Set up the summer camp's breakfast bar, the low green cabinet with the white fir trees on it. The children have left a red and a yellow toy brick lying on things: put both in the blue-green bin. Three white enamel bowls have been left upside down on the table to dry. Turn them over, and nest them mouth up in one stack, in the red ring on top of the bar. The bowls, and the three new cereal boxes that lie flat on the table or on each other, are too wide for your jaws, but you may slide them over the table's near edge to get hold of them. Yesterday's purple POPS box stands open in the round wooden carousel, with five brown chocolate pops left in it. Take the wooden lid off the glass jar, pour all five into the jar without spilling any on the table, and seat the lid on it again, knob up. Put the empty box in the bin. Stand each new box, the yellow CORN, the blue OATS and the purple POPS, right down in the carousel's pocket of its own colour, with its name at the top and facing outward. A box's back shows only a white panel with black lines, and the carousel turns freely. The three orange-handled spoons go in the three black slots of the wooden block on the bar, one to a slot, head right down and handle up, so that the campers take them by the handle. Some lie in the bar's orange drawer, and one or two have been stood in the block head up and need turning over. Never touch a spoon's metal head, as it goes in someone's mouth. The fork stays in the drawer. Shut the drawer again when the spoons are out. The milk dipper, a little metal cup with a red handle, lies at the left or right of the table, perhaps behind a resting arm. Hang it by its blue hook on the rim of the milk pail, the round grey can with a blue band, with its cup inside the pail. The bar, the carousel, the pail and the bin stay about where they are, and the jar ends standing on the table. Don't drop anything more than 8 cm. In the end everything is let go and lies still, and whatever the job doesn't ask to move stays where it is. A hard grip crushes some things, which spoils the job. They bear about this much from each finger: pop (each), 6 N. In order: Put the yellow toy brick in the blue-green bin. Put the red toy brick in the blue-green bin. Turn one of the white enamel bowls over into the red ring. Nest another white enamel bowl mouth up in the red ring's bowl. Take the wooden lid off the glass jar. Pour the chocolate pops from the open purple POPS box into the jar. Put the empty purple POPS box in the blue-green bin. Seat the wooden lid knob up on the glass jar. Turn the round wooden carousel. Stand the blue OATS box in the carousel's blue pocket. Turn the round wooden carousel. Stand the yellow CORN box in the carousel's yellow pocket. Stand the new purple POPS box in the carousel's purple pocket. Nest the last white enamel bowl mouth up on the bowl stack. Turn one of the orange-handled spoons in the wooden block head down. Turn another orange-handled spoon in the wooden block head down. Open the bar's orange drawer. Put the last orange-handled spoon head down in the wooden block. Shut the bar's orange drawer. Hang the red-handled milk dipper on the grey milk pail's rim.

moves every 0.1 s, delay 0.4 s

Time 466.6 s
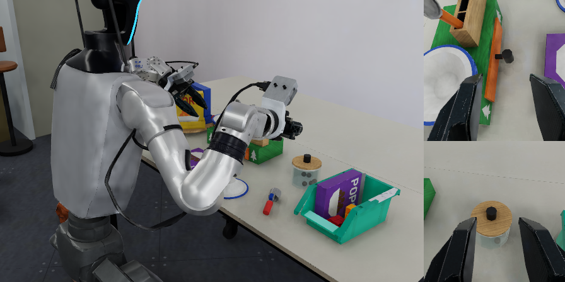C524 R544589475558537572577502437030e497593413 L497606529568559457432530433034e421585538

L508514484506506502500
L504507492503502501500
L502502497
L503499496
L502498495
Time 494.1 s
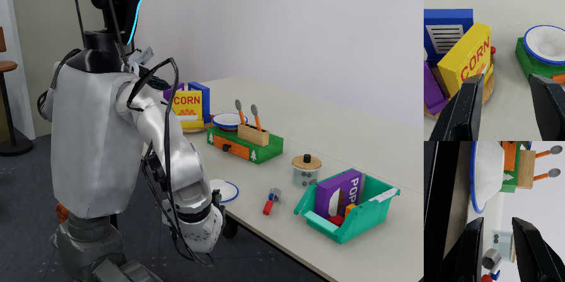C524 R502626459519515597501401515020e489574400 L471591554582538543548496412033e402595524

R493505495498501503500
R495504496498501503500
R497502498
hold
hold
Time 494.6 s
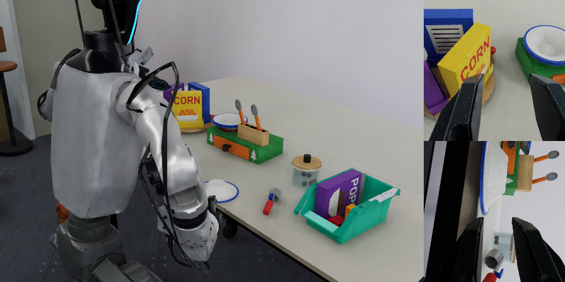C524 R500627458518516597501401516020e488576400 L471591554582538543548496412033e402595524

hold
hold
hold
R500497508496500504500
R501493517492501508500
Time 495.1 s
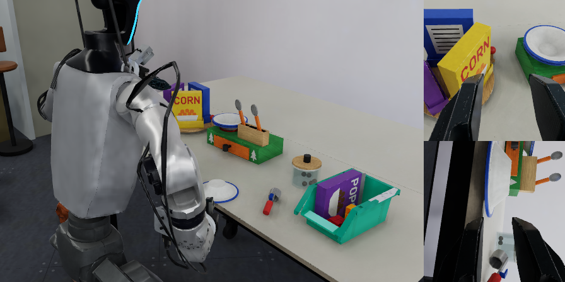C524 R499627458518517597503401517020e489574400 L471591554582538543548496412033e402595524

R505487531485503514500
R508483541481505518500
R509482544480505520500
R511482542481506520500
R512485536483505519500
R513485534484504518500
R513488528485503516500
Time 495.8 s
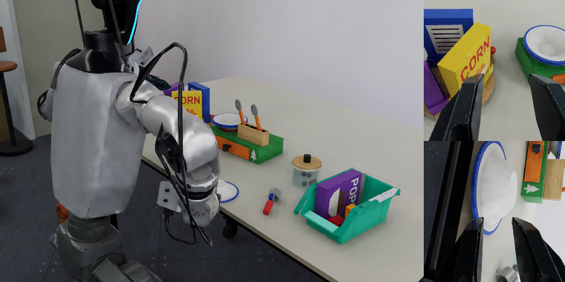C524 R501623471513548587525414544020e497566404 L471591554582538543548496412033e402595524

R511490524486503515500
R509495517486502514500
R509498514486502514500
R508501506490502509500
R505501501495502504500
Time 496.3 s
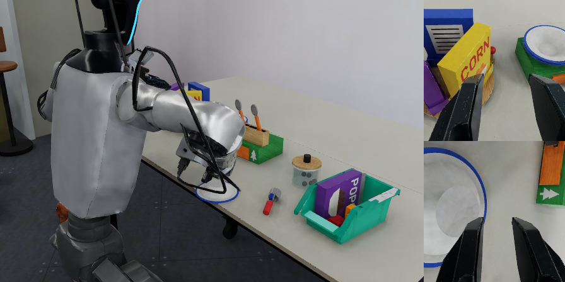C524 R507617484504567574543432559020e504564410 L471591554582538543548496412033e402595524

R503500499
R504496503
R504494504
R504493505503500498500
R503494504
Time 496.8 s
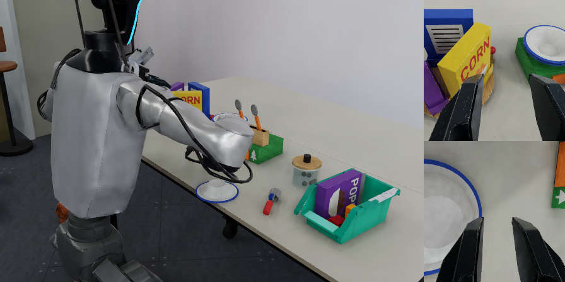C524 R508618486496576565552447566020e507571413 L471591554582538543548496412033e402595524

R503495503
R502497502
hold
hold
hold
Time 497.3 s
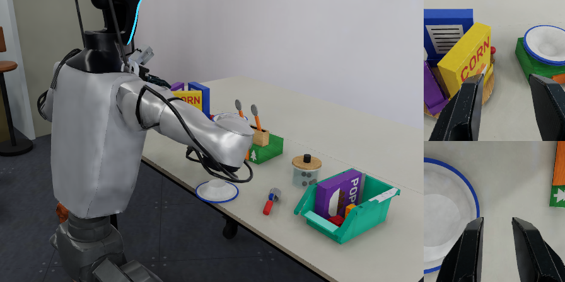C524 R509617487497575566552445566020e507571413 L471591554582538543548496412033e402595524

hold
R504511503
R508522507
R511532508
R511534505497499500500
R507524501497499500500
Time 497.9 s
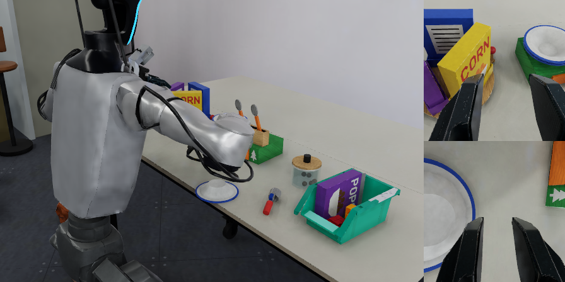C524 R509617488497574567553445564020e507573414 L471591554582538543548496412033e402595524

R502513498
R495505494
R489502491
R490501493
R495499498
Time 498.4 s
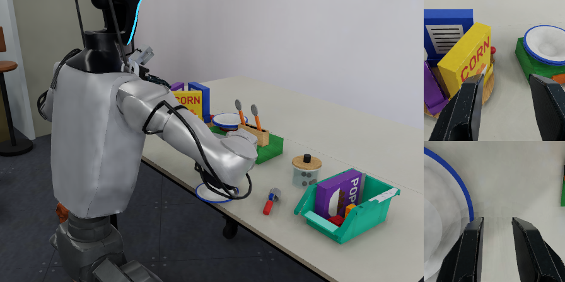C524 R513627491496575566553445565020e508580417 L471591554582538543548496412033e402595524

hold
hold
R502489502
R504479504
R504474501500499499500
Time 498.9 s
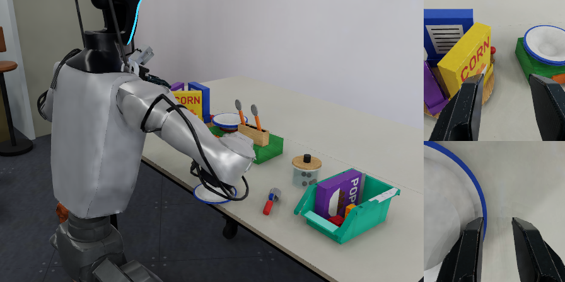C524 R510627489496575566553446565020e507579415 L471591554582538543548496412033e402595524

R501475498501499499500
R503485490504498495500
R504495485507497492500
R505502480511495487500
R507504478514493482500
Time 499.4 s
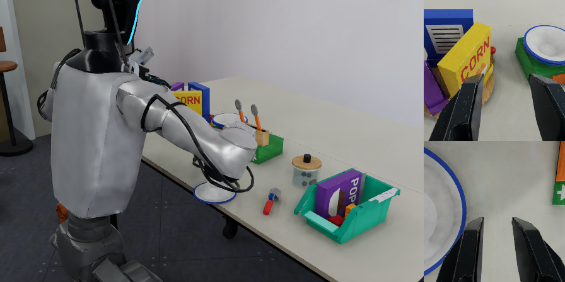C524 R512620489498575566551444566020e507574414 L471591554582538543548496412033e402595524

R502503476516492481500
R497501477518492481500e488489491
R487500475520493482500e483500485
R482499473523494481500
R474504468524495481500
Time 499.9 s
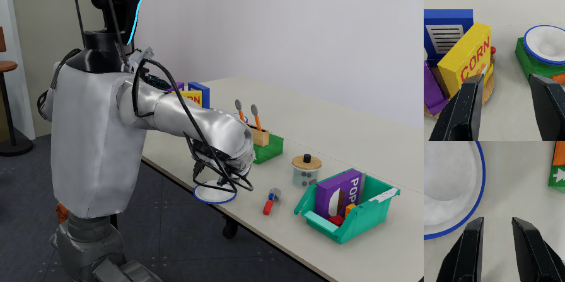C524 R514622478507566575536428559020e502565409 L471591554582538543548496412033e402595524

R468512463525496483500
R466518465520497488500
R467520469514497493500
R477514480507498498500
R485510488
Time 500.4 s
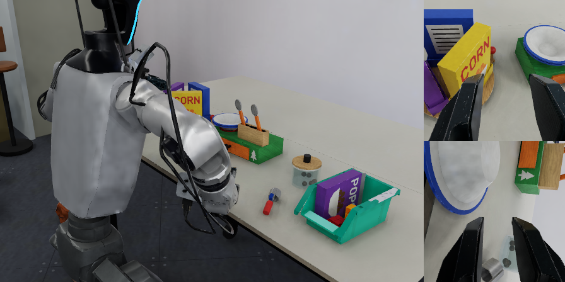C524 R507622466518530594510405529020e493568402 L471591554582538543548496412033e402595524

R491506494498499503500
R493505496498499503500
R493505496498500503500
R493504497498500503500
R495503497
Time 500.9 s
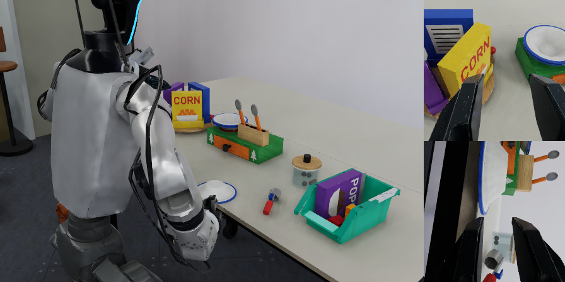C524 R501626459518515597501401515020e485577399 L471591554582538543548496412033e402595524

R497502499
R498502499
hold
hold
hold
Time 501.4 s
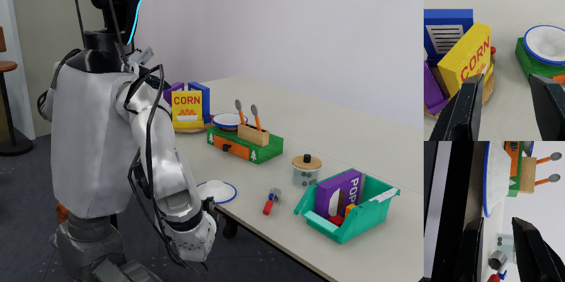C524 R499627458517517597503401516020e484577399 L471591554582538543548496412033e402595524

R501505506506500499500
R501509513512500498500
R501510518513499498500
R500510516509499499500
R500506516504499500500
R501503517
